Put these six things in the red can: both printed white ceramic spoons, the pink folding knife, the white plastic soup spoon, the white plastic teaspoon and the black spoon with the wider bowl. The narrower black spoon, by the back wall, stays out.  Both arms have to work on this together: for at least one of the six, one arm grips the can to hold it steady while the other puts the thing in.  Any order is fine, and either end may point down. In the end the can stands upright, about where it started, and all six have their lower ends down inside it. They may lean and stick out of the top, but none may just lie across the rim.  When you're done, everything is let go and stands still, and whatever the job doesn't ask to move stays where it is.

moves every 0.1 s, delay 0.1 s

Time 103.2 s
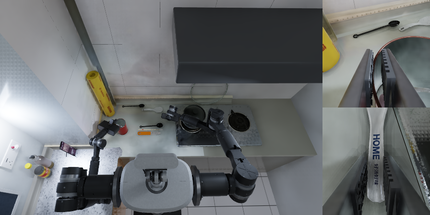C559 R527859442513587548597500474014e590762373 L413829418536546581591500460008e393826279

R500472500
R500459501
R500472503
R500490503
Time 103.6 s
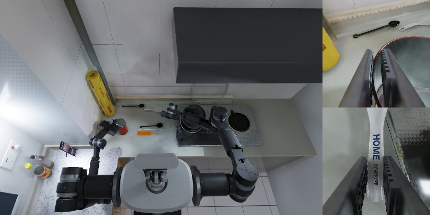C559 R526848442513587548597500475014e592758375 L413829418536546581591500460008e393826279

hold
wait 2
R493501498500501502490e499501500
R474501492498503510490e495504499
R448499483496507520490e492508497
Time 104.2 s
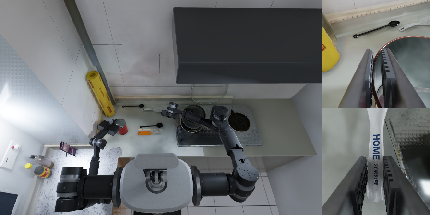C559 R523847442509588547596506472014e592757375 L413829418536546581591500460008e393826279

R425493476494511528490e487511495
R406485469491513535490e482514494
R394472465487517540490e480515492
R390457463483519543490e477517491
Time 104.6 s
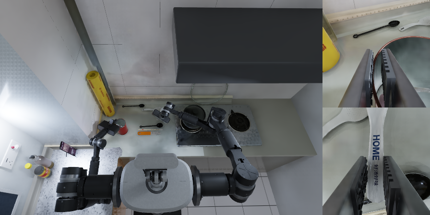C559 R486841429473589537574544449014e586762373 L413829418536546581591500460008e393826279

R391441465479521545490e477517490
R399427469475521545490e476517489
R410416475473521545490e477516488
R427412483472519542490e478514488
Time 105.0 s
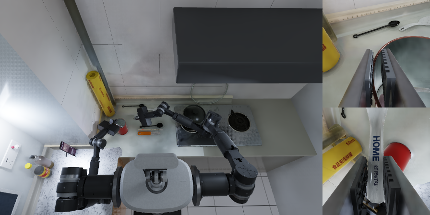C559 R448816417433570525524553419014e578768369 L413829418536546581591500460008e393826279

R444414491472517538490e480513489
R460420498473514533490e482510490
R473432502478511528490e485508491
R485450504483508521490e490507493
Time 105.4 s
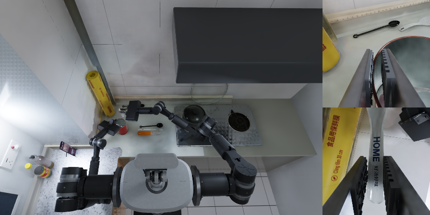C559 R426777415409533523479512403014e570773365 L413829418536546581591500460008e393826279

R493472502490504512490e494504496
R498489502496502504490e497501498
R499498500
hold
